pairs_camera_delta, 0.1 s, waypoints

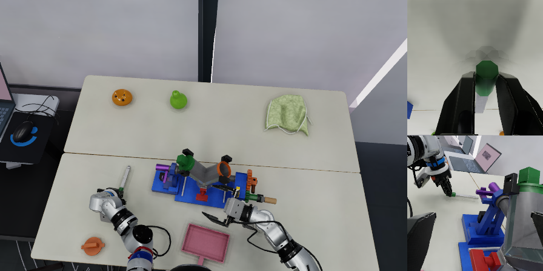R 19 197 912, -91 -29 29, 35 -91 21, 81. L -314 216 1114, 9 1 100, -98 -16 9, 15. Camera 1109, 0 -47 -88

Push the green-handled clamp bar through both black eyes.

R: position x=+0 y=+0 z=+0 rotation rx=+0.2 ry=+0.2 rz=+0.0 grip=+1 | L: position x=-34 y=-9 z=-26 rotation rx=-0.4 ry=-9.7 rz=+1.3 grip=-15
